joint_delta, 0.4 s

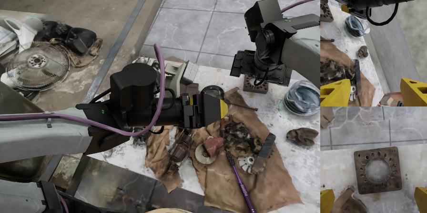R joints 27 136 118 -51 12 27, 501 -89 70, 41 -1 -91, -3 -100 0, 86. L joints -37 89 42 27 24 -51, 308 -5 171, 44 -84 -31, -32 -47 82, 54. Camera 95 -23 561, 42 30 -86, 33 -93 -16

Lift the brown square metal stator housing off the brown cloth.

R482568506558481454498 L500500500500500500499
